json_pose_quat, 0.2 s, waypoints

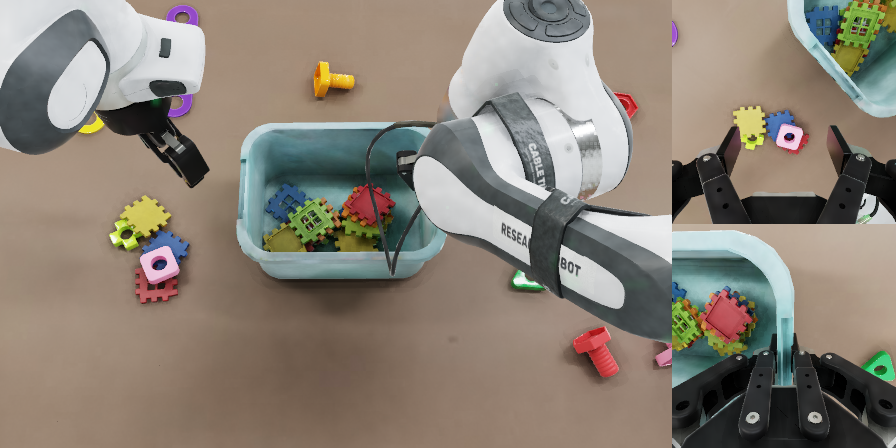R 507 -110 100, -1 12 -99, 6 -99 -12, 14. L 499 206 167, -3 -11 -99, -67 -74 10, 77. Camera 150 0 856, 38 2 -93, 6 -100 1
{"right": {"position": [0.507, -0.110, 0.100], "rotation": [0.059, -0.998, -0.030, 0.005], "gripper": 0.014}, "left": {"position": [0.499, 0.206, 0.167], "rotation": [0.056, 0.932, -0.358, 0.008], "gripper": 0.077}}

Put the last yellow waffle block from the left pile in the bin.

{"right": {"gripper": 0.000}, "left": {"position": [0.490, 0.254, 0.170], "rotation": [0.067, 0.936, -0.345, 0.027], "gripper": 0.078}}
